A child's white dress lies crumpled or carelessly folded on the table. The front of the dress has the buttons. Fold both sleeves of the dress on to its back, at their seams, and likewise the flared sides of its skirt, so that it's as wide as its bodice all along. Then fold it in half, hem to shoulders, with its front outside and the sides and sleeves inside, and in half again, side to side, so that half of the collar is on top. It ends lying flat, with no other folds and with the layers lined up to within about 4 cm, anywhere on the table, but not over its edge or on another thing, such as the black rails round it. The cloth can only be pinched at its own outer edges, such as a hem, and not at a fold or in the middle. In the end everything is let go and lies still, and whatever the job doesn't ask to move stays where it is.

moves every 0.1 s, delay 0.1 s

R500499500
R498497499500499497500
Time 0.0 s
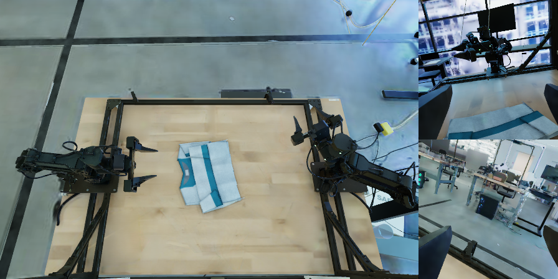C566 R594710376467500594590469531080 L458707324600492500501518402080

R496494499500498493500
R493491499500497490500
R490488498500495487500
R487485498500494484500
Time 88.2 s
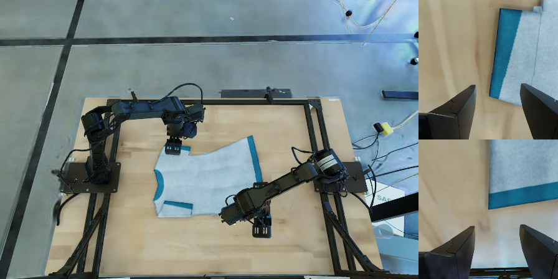C566 R557745288543590497510498600038 L467746363488599499495499400037

hold
hold
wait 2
R500504500 L501503500500502500500
R501507500 L502507500500503500500
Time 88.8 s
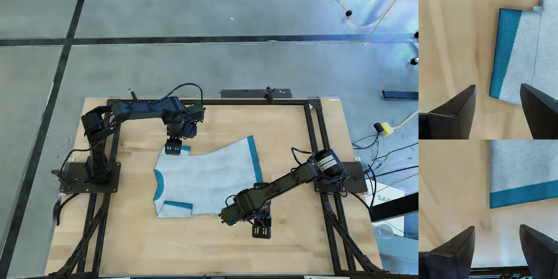C566 R557745287544590497511498599038 L467746363488599499495499400037

R502508500 L502508499500503500500
R502507500 L502507499500503500500
R501506500 L501506499500503501500
R501506500 L501506499
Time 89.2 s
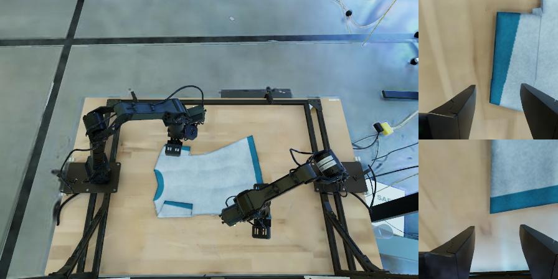C566 R558748287543590497511498599038 L468749362488599499491498400037

R501505500 L500505499500502500500
R501504500 L501504500
R501503500 L501504500
R501504500 L500504500
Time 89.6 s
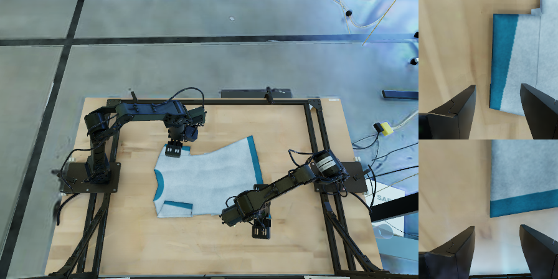C566 R558750287543590497511498599038 L468751362488599499488498401037

R501504500 L500504500
R501504500 L500504500
R500504500 L501504500500501500500
R500504500 L500504500
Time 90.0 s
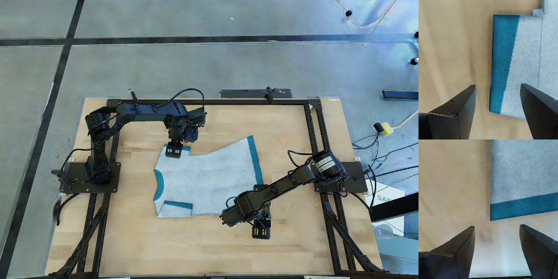C566 R558751287543590497511498599038 L468752362488599499488498401037

R501504501 L500504499
R501504500 L500504500
R500504500 L500504500500501500500
R501504500 L500504500
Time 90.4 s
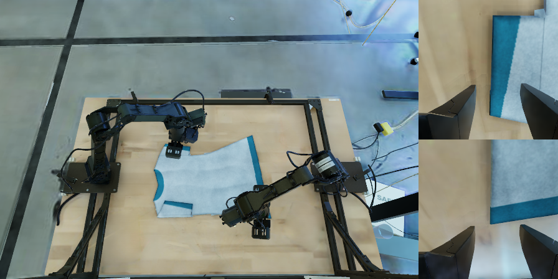C566 R558753287543590497511498599038 L468753362488599499487498401037

R501503500 L501504500
R501502500 L501502500
hold
hold
